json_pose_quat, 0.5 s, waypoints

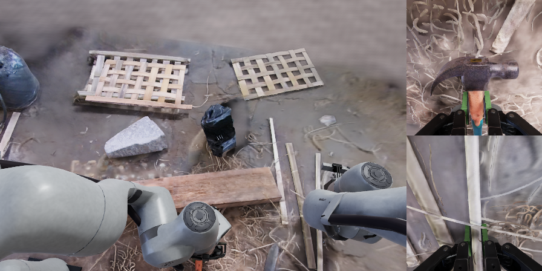R 355 -402 13, 0 1 -100, 0 -100 -1, 17. L 149 -28 18, -15 -1 -99, 10 -99 0, 24. Camera 83 -51 950, 46 8 -88, 16 -99 0
{"right": {"position": [0.355, -0.402, 0.013], "rotation": [0.003, -1.000, 0.002, 0.000], "gripper": 0.017}, "left": {"position": [0.149, -0.028, 0.018], "rotation": [0.002, 0.996, 0.051, -0.073], "gripper": 0.024}}

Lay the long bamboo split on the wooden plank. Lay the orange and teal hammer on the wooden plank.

{"right": {"position": [0.353, -0.401, 0.022], "rotation": [0.004, -1.000, 0.004, 0.000], "gripper": 0.000}, "left": {"position": [0.149, -0.025, 0.029], "rotation": [0.002, 0.996, 0.046, -0.074], "gripper": 0.000}}
